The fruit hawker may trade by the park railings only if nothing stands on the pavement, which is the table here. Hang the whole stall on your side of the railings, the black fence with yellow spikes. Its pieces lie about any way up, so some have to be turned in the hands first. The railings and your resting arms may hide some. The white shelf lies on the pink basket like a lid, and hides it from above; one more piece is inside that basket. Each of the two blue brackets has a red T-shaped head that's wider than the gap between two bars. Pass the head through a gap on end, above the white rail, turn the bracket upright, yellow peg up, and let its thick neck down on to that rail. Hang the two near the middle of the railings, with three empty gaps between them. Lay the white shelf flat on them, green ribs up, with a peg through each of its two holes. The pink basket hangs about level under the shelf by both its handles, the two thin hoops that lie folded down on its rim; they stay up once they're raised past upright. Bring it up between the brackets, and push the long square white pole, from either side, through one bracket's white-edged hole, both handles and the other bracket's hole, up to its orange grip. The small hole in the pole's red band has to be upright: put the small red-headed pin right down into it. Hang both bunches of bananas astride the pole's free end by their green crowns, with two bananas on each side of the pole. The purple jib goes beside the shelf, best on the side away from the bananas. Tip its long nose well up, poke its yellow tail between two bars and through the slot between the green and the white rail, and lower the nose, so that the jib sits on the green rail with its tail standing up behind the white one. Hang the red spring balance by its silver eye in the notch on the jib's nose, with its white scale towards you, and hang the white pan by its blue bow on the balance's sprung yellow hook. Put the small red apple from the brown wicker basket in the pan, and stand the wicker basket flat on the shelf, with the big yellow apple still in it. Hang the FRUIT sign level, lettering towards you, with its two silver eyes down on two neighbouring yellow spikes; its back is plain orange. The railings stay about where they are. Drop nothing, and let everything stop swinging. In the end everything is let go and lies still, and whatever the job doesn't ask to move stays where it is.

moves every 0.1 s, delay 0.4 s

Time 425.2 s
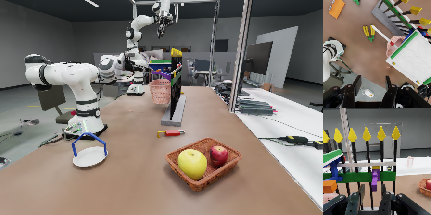C519 R479524523596520481481501402037e312525484 L495457658482596480551492414054e419442726

R476493488491497522500
R474496487490495526500e496448461
R480502482490494529500e500440466
R487508477490493530500
R497514471491493531500
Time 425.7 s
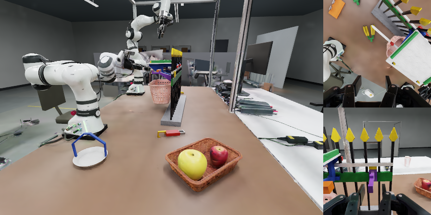C519 R476521520594527478479495402037e311521480 L495457658482596480551492414054e419442726

R504517467492492530500
R510521465494492529532
R515524464495492527532
R515522471497493522529
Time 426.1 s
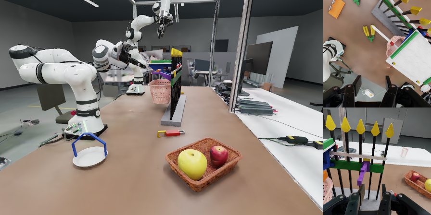C519 R470519512585548478485482403037e311510471 L495457658482596480551492414054e419442726

R518524472498494520519
R520525472498494518510
R523526470499493518500
R520520479499494513500
